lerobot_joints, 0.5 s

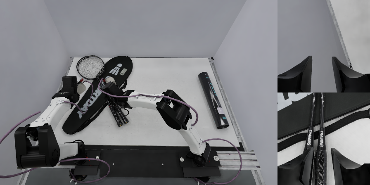R joints 56 128 96 -9 19 16, 336 164 66, 64 44 -63, 59 -81 3, 31. L joints 4 72 43 -23 -35 52, 275 449 147, 47 62 -63, -36 -52 -78, 37. Camera -163 -7 854, 57 1 -82, 1 -100 -1
{"right_j1.pos": 56.5, "right_j2.pos": 128.1, "right_j3.pos": 95.6, "right_j4.pos": -9.1, "right_j5.pos": 18.7, "right_j6.pos": 15.7, "right_grip.pos": 36, "left_j1.pos": 4.1, "left_j2.pos": 71.7, "left_j3.pos": 43.1, "left_j4.pos": -22.8, "left_j5.pos": -35.1, "left_j6.pos": 51.9, "left_grip.pos": 43}

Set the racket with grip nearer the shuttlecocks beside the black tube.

{"right_j1.pos": 53.7, "right_j2.pos": 142.7, "right_j3.pos": 115.5, "right_j4.pos": -12.9, "right_j5.pos": 16.7, "right_j6.pos": 13.5, "right_grip.pos": 34, "left_j1.pos": 4.1, "left_j2.pos": 71.7, "left_j3.pos": 43.1, "left_j4.pos": -22.8, "left_j5.pos": -35.1, "left_j6.pos": 51.9, "left_grip.pos": 42}
